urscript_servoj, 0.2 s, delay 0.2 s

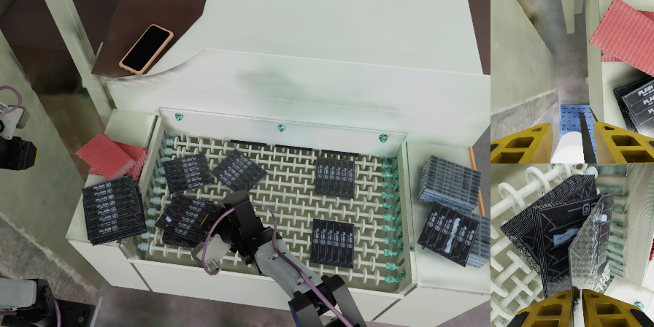R joints 37 80 39 -4 -20 -114, 252 -47 219, 32 67 -67, 21 64 74, 6. L joints 14 77 97 -83 6 12, 273 361 418, 44 1 -90, 0 -100 -1, 29. Camera -147 -201 1213, 51 8 -86, 15 -99 0
servoj([0.6504, 1.3973, 0.6798, -0.0753, -0.3445, -1.9832]) # right
rq_move(239) # right
servoj([0.2383, 1.3484, 1.6872, -1.4559, 0.0979, 0.2158]) # left
rq_move(176) # left

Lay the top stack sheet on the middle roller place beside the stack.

servoj([0.5411, 1.2003, 0.6427, -0.1870, -0.4560, -1.9996]) # right
rq_move(255) # right
rq_move(175) # left
